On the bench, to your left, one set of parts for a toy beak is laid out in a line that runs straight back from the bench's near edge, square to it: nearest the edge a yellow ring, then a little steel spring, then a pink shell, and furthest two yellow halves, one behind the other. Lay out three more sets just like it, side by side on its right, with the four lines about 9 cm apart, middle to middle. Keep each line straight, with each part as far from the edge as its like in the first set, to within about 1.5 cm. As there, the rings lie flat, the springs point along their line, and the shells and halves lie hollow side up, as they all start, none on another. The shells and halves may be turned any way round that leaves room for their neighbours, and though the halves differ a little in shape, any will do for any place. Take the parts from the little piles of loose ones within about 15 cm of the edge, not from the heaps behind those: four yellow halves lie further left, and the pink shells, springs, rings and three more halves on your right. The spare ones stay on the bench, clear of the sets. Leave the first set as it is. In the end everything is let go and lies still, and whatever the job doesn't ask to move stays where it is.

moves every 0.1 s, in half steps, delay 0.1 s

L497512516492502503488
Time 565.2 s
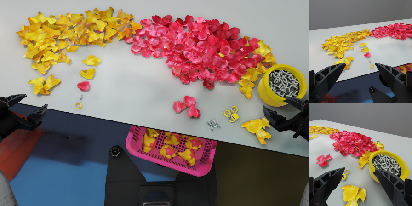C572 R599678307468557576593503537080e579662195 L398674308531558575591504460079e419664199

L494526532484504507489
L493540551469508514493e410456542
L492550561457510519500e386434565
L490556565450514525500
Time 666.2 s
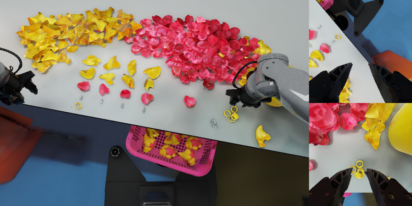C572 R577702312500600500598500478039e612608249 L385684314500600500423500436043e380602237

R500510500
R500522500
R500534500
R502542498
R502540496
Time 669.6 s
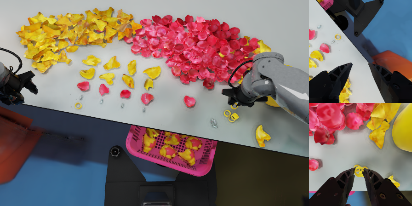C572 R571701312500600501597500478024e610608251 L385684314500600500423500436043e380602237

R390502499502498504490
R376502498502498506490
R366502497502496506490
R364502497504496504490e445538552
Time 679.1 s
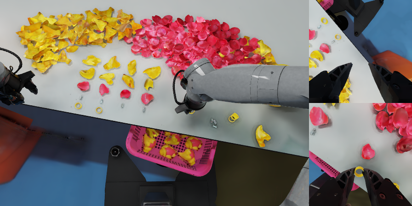C572 R529701308500600500587500549023e580586278 L385684314500600500423500436043e380602237

R364500501
R362502501e406538530
R362502501e407546524
R357504495
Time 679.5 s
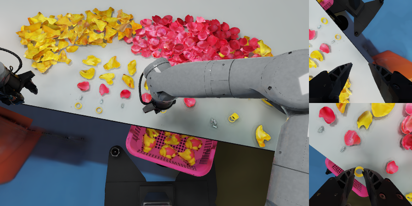C572 R502701308501600501587499549023e560590285 L385684314500600500423500436043e380602237

R361504495
R366504499
R384516497e413568491
R400526498e427582485
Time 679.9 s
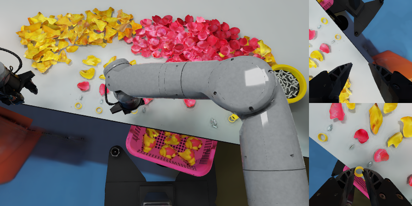C572 R475701308501600501587499550023e540598286 L385684314500600500423500436043e380602237

R431546488
R459554491
R486548497
R498538496e495546490
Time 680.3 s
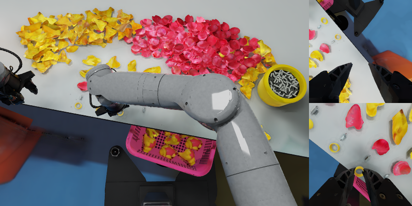C572 R463709308500600501587500550023e530610284 L385684314500600500423500436043e380602237

R500520498498502500514e506536494
R497510492496502502507
R498500498500500500505
hold
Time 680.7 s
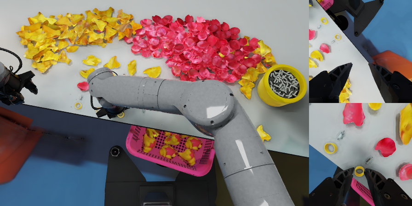C572 R463713308500600500587500549031e529615283 L385684314500600500423500436043e380602237

hold
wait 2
R500484500
R500468500
R512450505502496502509
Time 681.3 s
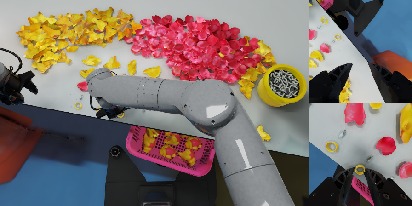C572 R463711307500600500587500550031e531614283 L385684314500600500423500436043e380602237

R524440506502490502509
R559448506506480504506e583472519
R586462505508472505500e611476515
R614482499506462506500
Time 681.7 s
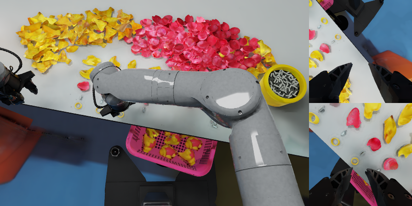C572 R471702308498600503581500559039e542608286 L385684314500600500423500436043e380602237

R624492500506454508500
R632502498507452510500
R632504494505450510500
R632504490503448512500e631466450
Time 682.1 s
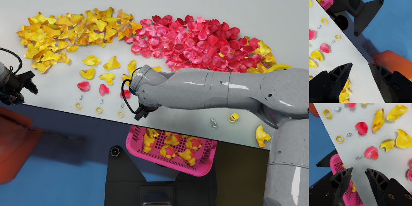C572 R495700309490599508556499583039e570606283 L385684314500600500423500436043e380602237

R636504491503444514500e613428447
R654502496505436512500e606414437
R670502493503430512500e601428425
R676502491501428512500e593448420
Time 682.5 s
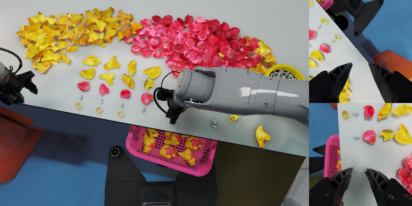C572 R516701308477597505522500598039e590599274 L385684314500600500423500436043e380602237

R672502491499434510500e579470423
R656504498499448508500
R638502503499452510500
R634504503497458510500
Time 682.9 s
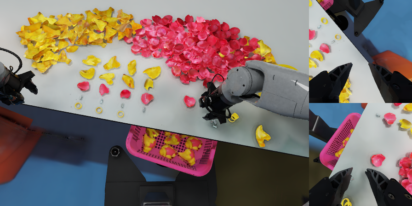C572 R546701306468594492473500596039e604593261 L385684314500600500423500436043e380602237

R630504504497462508500
R614506501496470504500e515526483
R598506500496476502500e511530487
R568504500496484504500
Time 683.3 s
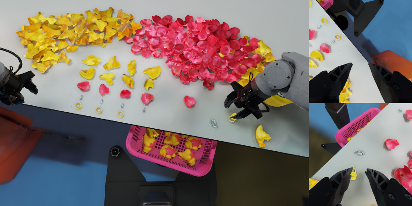C572 R570701306467592480448500585039e607595257 L385684314500600500423500436043e380602237

R556504500498490502500
R532504500
R514502499
R502502498
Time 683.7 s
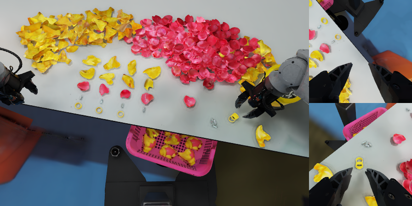C572 R579702306466591477442499582039e608598256 L385684314500600500423500436043e380602237

hold
R498512496
R492524493
R489532491
R487534489
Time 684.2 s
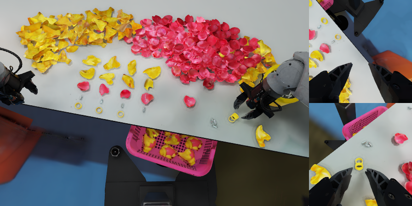C572 R578705306466591477442499582039e607599257 L385684314500600500423500436043e380602237

R491528491
R495520490
R500512496498500498462
R502506496498500498462
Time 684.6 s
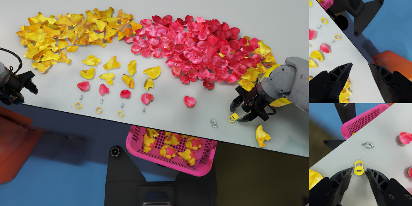C572 R576709305466591477442499581032e607600258 L385684314500600500423500436043e380602237

R502502498500500500476
R502502498500500500478
R502500498500500500478
R502500498500500500478
